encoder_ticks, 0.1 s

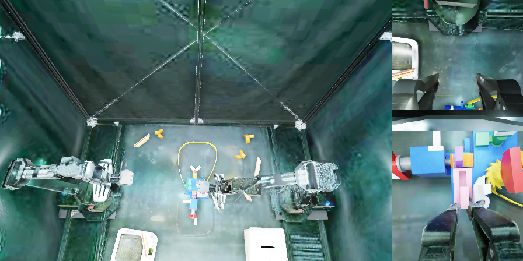R joints -3 2 36 -1 23 2, 11 -65 77, 2 46 -89, 100 -5 0, 5. L joints -3 -44 26 1 102 -4, 2 336 276, 1 -9 -100, 100 2 1, 51. Camera -226 20 1231, 44 -2 -90, 1 -100 2
2019,2069,2453,2039,2314,2070,5,2014,1548,2348,2059,3212,2002,51

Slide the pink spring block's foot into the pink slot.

2019,2086,2421,2038,2320,2071,4,2014,1548,2348,2059,3212,2002,52
